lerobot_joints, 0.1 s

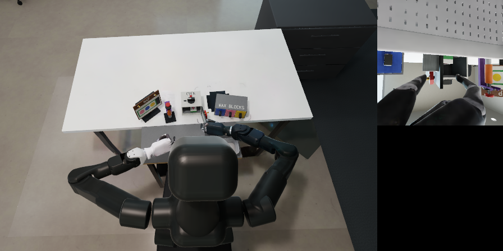R joints -57 -45 76 6 -100 1 -27, 494 -76 84, 83 34 -45, -38 92 -1, 47, tips 0 86 170, 0 151 180, -12 94 122, -29 102 125, -46 106 121. L joints -39 60 -63 -32 105 -1 1, 388 129 134, 92 -12 -37, -15 -99 -6, 43, tips -3 100 159, -3 166 162, 11 110 106, 31 106 108, 49 108 108. Camera -92 20 1174, 46 0 -89, -2 -100 -1
{"right_j1.pos": -56.7, "right_j2.pos": -45.2, "right_j3.pos": 75.7, "right_j4.pos": 5.6, "right_j5.pos": -99.5, "right_j6.pos": 1.4, "right_j7.pos": -27.5, "right_grip.pos": 52, "right_thumb_x.pos": 0.4, "right_thumb_y.pos": 86.4, "right_thumb_z.pos": 169.6, "right_index_x.pos": 0.1, "right_index_y.pos": 150.7, "right_index_z.pos": 180.1, "right_middle_x.pos": -12.2, "right_middle_y.pos": 94.0, "right_middle_z.pos": 122.2, "right_ring_x.pos": -29.1, "right_ring_y.pos": 101.9, "right_ring_z.pos": 125.0, "right_little_x.pos": -45.5, "right_little_y.pos": 105.6, "right_little_z.pos": 120.7, "left_j1.pos": -39.2, "left_j2.pos": 59.8, "left_j3.pos": -62.5, "left_j4.pos": -32.0, "left_j5.pos": 105.4, "left_j6.pos": -1.1, "left_j7.pos": 1.0, "left_grip.pos": 48, "left_thumb_x.pos": -2.6, "left_thumb_y.pos": 100.4, "left_thumb_z.pos": 158.6, "left_index_x.pos": -2.8, "left_index_y.pos": 166.0, "left_index_z.pos": 161.9, "left_middle_x.pos": 11.3, "left_middle_y.pos": 109.7, "left_middle_z.pos": 106.2, "left_ring_x.pos": 30.7, "left_ring_y.pos": 106.0, "left_ring_z.pos": 108.0, "left_little_x.pos": 49.2, "left_little_y.pos": 108.3, "left_little_z.pos": 107.8}

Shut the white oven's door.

{"right_j1.pos": -57.0, "right_j2.pos": -41.7, "right_j3.pos": 75.9, "right_j4.pos": 1.2, "right_j5.pos": -99.8, "right_j6.pos": 0.6, "right_j7.pos": -18.9, "right_grip.pos": 48, "right_thumb_x.pos": 0.4, "right_thumb_y.pos": 86.1, "right_thumb_z.pos": 169.7, "right_index_x.pos": 0.1, "right_index_y.pos": 151.1, "right_index_z.pos": 180.1, "right_middle_x.pos": -12.2, "right_middle_y.pos": 94.0, "right_middle_z.pos": 122.1, "right_ring_x.pos": -29.0, "right_ring_y.pos": 101.9, "right_ring_z.pos": 124.9, "right_little_x.pos": -45.5, "right_little_y.pos": 105.6, "right_little_z.pos": 120.7, "left_j1.pos": -39.2, "left_j2.pos": 59.8, "left_j3.pos": -62.5, "left_j4.pos": -32.0, "left_j5.pos": 105.4, "left_j6.pos": -1.1, "left_j7.pos": 1.1, "left_grip.pos": 54, "left_thumb_x.pos": -2.5, "left_thumb_y.pos": 101.1, "left_thumb_z.pos": 158.5, "left_index_x.pos": -2.7, "left_index_y.pos": 165.6, "left_index_z.pos": 162.0, "left_middle_x.pos": 11.3, "left_middle_y.pos": 109.8, "left_middle_z.pos": 106.1, "left_ring_x.pos": 30.7, "left_ring_y.pos": 106.0, "left_ring_z.pos": 108.0, "left_little_x.pos": 49.2, "left_little_y.pos": 108.3, "left_little_z.pos": 107.8}
